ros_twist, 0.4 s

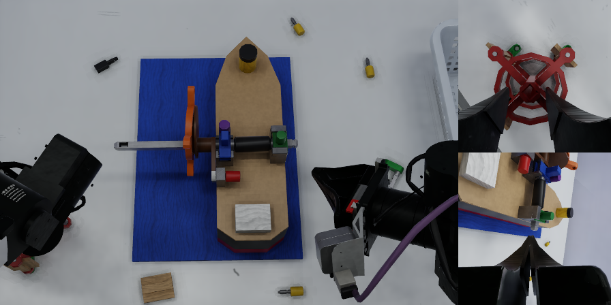R 256 -114 149, 33 85 -40, 54 18 83, 0. L 209 301 86, 36 61 -71, 84 -54 -4, 41. Camera 4 4 860, 37 0 -93, 2 -100 1

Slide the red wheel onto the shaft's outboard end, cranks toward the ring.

right_twist: {linear: {x: 0.000, y: 0.000, z: 0.000}, angular: {x: 0.00, y: 0.00, z: 0.00}}
right_gripper: {position: 0.000}
left_twist: {linear: {x: 0.000, y: 0.000, z: 0.000}, angular: {x: 0.00, y: 0.01, z: 0.00}}
left_gripper: {position: 0.000}
